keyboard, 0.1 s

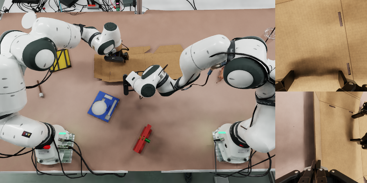R -38 1003 451, -24 82 53, -3 -55 84, 7. L -151 1039 621, 0 100 0, -99 0 13, 89. Camera 1037, -1 94 34, 100 1 0

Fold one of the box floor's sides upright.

R> r2 w1 k2 x7
